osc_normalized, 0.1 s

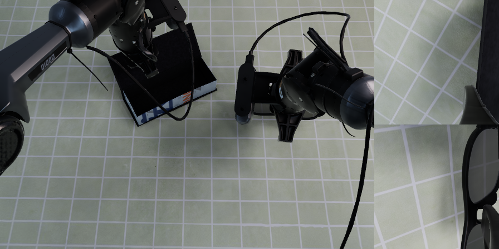R 366 -141 59, 40 0 -92, 91 -10 39, 7. L 442 111 90, 28 1 -96, -83 -51 -25, 32. Camera -23 -7 707, 46 4 -89, 4 -100 -2

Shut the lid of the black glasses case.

[-0.012, -0.043, -0.044, -0.003, -0.006, -0.045, 0.94, -0.033, -0.014, 0.001, 0.024, -0.032, 0.003, 0.85]
